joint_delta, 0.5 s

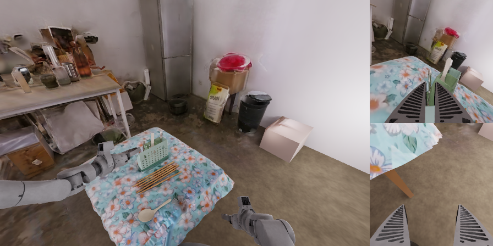R joints -67 0 1 -101 1 -54 -1, 438 -235 -124, 51 -1 -86, -2 -100 0, 119. L joints -12 72 114 -89 -104 -27 -13, 657 297 148, 85 -40 -35, -27 -89 36, 20. Base. Camera 40 27 721, 84 0 -54, 0 -100 0

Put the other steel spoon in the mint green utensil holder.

L476553504440521518515501 B500500500
